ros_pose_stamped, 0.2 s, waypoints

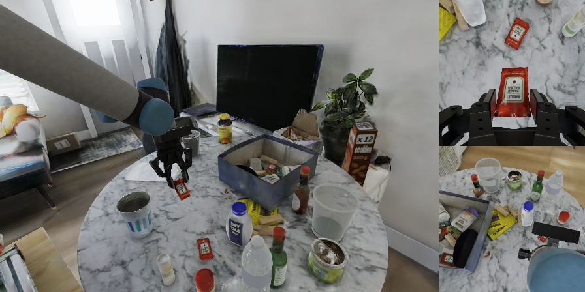R 466 33 165, -10 -33 -94, -98 19 4, 37. Camera 150 -422 551, 67 59 -46, 64 -77 -5
pose: {position: {x: 0.4663, y: 0.0334, z: 0.1647}, orientation: {x: 0.630, y: -0.756, z: 0.095, w: 0.148}}
gripper: {position: 0.0369}

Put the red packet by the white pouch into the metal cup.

pose: {position: {x: 0.4002, y: 0.0778, z: 0.2056}, orientation: {x: 0.650, y: -0.759, z: 0.018, w: 0.023}}
gripper: {position: 0.0368}
